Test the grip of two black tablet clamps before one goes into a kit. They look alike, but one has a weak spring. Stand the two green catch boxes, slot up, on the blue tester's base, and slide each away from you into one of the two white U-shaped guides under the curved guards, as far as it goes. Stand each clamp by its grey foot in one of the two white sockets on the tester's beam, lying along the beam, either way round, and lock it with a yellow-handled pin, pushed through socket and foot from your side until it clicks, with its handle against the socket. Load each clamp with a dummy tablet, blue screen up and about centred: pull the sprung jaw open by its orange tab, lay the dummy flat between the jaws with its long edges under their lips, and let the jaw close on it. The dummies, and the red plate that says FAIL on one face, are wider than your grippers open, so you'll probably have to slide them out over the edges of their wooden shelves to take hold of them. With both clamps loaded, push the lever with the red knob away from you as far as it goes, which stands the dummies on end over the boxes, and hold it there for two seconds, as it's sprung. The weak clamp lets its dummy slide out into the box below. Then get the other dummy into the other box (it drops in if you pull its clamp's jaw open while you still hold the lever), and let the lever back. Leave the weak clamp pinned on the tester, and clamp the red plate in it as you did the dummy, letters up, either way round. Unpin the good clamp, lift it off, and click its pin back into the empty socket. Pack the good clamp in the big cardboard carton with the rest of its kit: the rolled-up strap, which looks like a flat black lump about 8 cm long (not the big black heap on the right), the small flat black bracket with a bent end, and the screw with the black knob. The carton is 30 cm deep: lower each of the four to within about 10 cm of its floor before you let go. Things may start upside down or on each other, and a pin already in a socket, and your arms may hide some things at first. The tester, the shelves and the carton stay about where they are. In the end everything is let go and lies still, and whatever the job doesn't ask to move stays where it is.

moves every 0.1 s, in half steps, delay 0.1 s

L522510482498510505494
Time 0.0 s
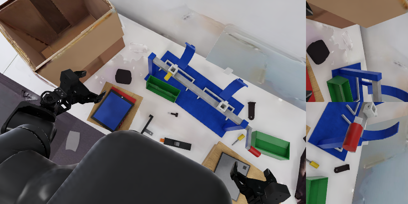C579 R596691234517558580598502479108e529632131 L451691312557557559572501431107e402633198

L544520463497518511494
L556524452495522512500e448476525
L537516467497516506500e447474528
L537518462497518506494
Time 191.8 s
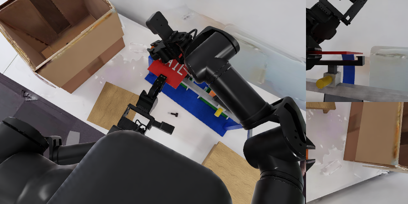C579 R503675339449577538560501580016e572615247 L514672310550501587504600496004e412653235

R496496502 L502506499
R496496502 L502514499
R498496501 L500520500
R498496501e505488504 L500520500
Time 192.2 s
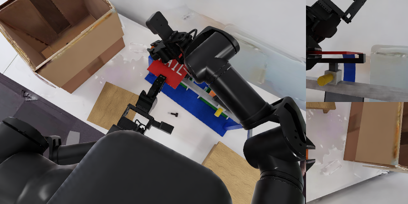C579 R503675339449577538560501580016e573615247 L514673311550501586504600496004e412653235

R496496502e505488504 L502512499
R498496501 L502504499
R498498501 L502502499500500500514
R496496502 L500502500500500500514
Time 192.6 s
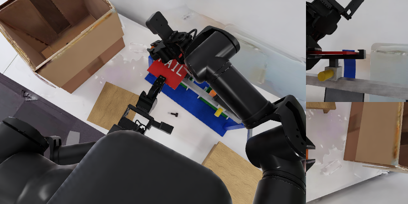C579 R503675338449577538560500580016e573613248 L514675310550501587504600496005e412653235

R496496502 L500502500500500500511
R498498501
R498496501
R496496502
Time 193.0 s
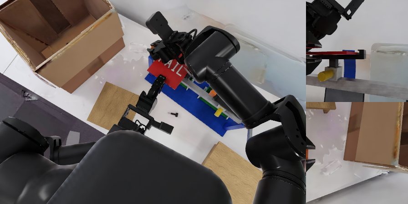C579 R503675339449577538560500580016e573613248 L514675311550501587504600496016e412653235

R496496502
R503496496
R508496494
R511498492
R511498492
R510498493
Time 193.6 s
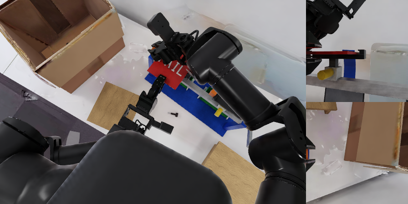C579 R504675337448577538559500581016e575614247 L514675311550501587504600496016e413653235

R511500494
R511500494
R510498493
R507498496
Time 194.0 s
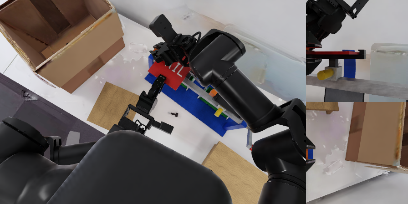C579 R506675336448577538559500581016e577614246 L514675311550501587504600496016e413653235

R504500498
hold
hold
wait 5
R503500501499502498520
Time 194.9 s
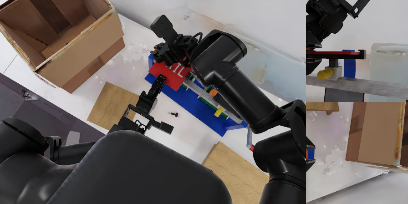C579 R506675336448577538559500581016e577614245 L514675311550501587504600496016e413653235

R502500499499502498520
R498500501500500500515
hold
hold
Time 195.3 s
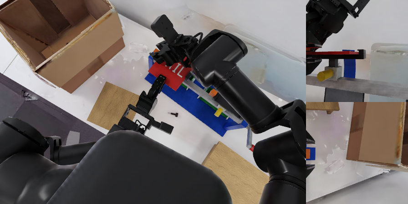C579 R507675336449577538560500580034e578613245 L514675311550501587504600496016e412653235

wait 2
R511476487 L483492480496504500500
R526452477 L465484460491508500500
R534444482503502501500 L463484456491508500500
R537458471504512503500 L476480481487510500507
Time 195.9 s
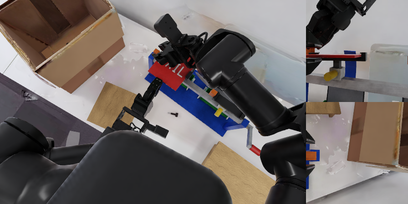C579 R510669333449577538560501580034e582612243 L510673306553504585504600493016e406650234

R542472455502520504500 L488474502480514501507
R546478446498520505500 L488462515482516500505
R545482444498522505500 L499468512480514501506
R545488444501524506500 L508476507481512503505
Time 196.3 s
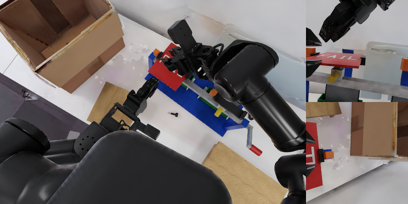C579 R519663324453576545570501571034e591614234 L507669306561517578501598478023e396644239

R544492443499524507500 L514478506481512503500
R528496463498514505500e511532453 L508484507489508501500
R527494465500514504500e507532453 L513482507491508500500
R536492452500522504500 L519490501483510502500
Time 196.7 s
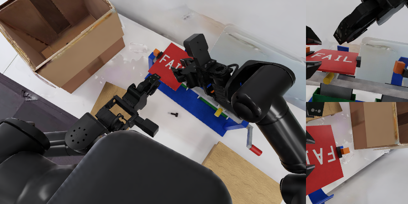C579 R527661315457574552580504560035e596620222 L509667306566528570497594466027e394642244

R549494443498526505500 L521480505481512503500
R529496464500514504500 L514486504489508501500
R529500464502516504500 L516484505489508501507
R538498453505526504500 L524492499478512505507
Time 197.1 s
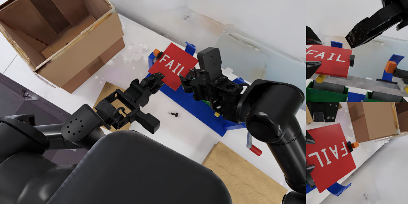C579 R534660306463572558587506548035e599625210 L513666306569537561492589455028e394642249

R537504451504524503500 L523482506483510502505
R534514453507526501500 L530482505480512504505
R537518451512534501500 L538486500472516506500
R533532446511536499500e486526397 L543476504472516503506
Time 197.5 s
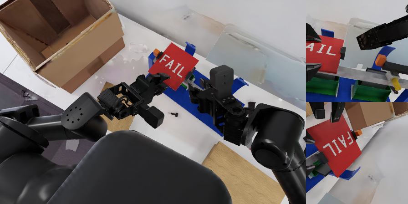C579 R542660298475568569595505530035e601627194 L518666304572551546483578440035e398643255

R526536450512534498500e477526406 L543480504471516504505
R521540455514532497500 L545484503472516506506
R522544457515532494500 L546484505472516506500
R515548456514532497500 L547488503470516507506
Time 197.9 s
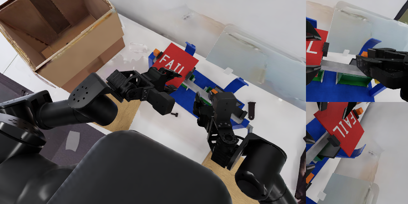C579 R550665291497558581600499504035e597632176 L527664303574563522470561426042e408646264

R512548455512532498500 L546488505470514507500
R515548456513534495500 L549490503470514507506
R514548459514534497500 L551492502470514507500
R512550458512532498500 L555496498470514507505
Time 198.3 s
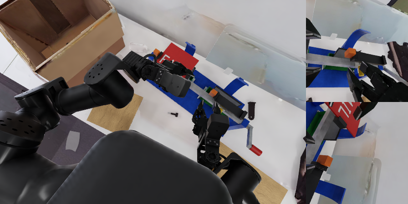C579 R555672284521546586598496478035e589636164 L537663301571570497458539418048e422648273

R517548459513532495500 L557500492469516510500
R514546463513530495500e435530467 L561506488472514510500
R514542466512528498500e436528473 L563512487476512510500
R511532474508522498500 L549512485480510509500
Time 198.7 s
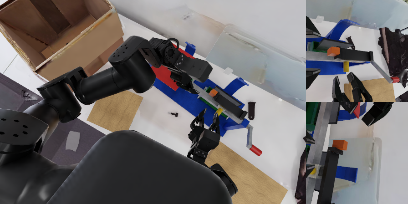C579 R559680277542535584590497457035e578641158 L548664298565571474447518417051e438647280

R510524481505516497500 L540512490486506507500
R506516486506512499500 L536512490491506505500
R504516486504510500500 L531510486491506505500
R503512489502508499500 L524510490494504506500
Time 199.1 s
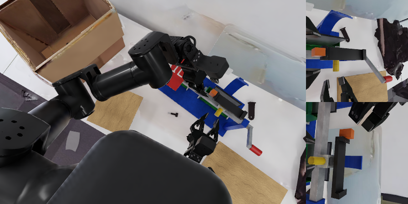C579 R561684273552530580584499446035e572644156 L557667296560571463443507418051e448645282

R504510491502508499500 L520506491496504505500e517484518
R503508494502506499500 L516506492495502503500e510484519
R502508495502504499500 L511506499
R502506495502504499500 L508508498497502504500
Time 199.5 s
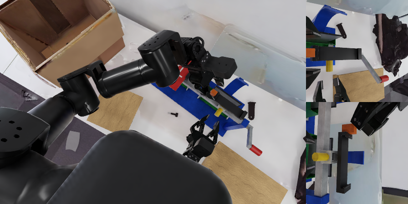C579 R562685272556528578582499442035e569645156 L561668294558570459441502419051e452643284

R502506495 L510504497
R500504496502504499500 L512502496496502502500
R502504495 L511504494e507486517
R500506496 L506502494e500484521
